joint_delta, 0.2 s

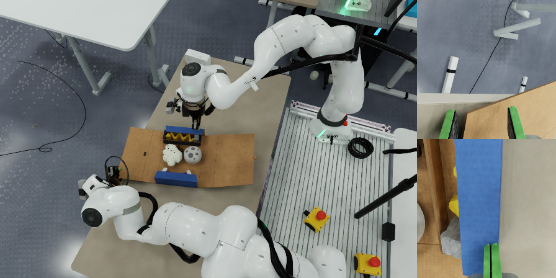R joints 3 29 29 -94 -9 119 22, 581 -82 74, -2 6 -100, 22 -97 -7, 0. L joints 3 51 -10 -69 -47 132 4, 826 221 28, 29 -65 -70, 29 -64 71, 45. Camera 305 570 1169, 16 -48 -86, -95 -32 0

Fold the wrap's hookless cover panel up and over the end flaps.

R498502500492501511498500 L498494489489491523530499
